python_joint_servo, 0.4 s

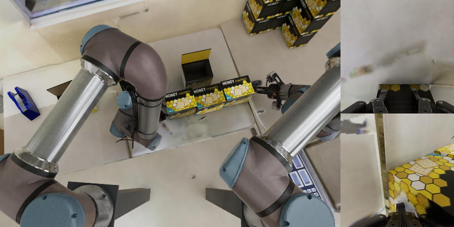R joints 47 -8 98 -160 -44 -57, 554 -381 45, 38 66 -65, -19 74 65, 0. L joints 64 -3 112 -220 -110 42, 439 61 38, 12 -48 -87, 97 25 0, 43. Camera 76 -2 1160, 30 3 -95, 0 -100 -3
right.servo_j([0.826, -0.147, 1.705, -2.788, -0.762, -0.993])
right.gripper.move(0.000)
left.servo_j([1.110, -0.055, 1.949, -3.837, -1.925, 0.733])
left.gripper.move(0.043)

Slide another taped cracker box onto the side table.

left.servo_j([1.097, -0.060, 1.940, -3.834, -1.920, 0.719])
left.gripper.move(0.044)
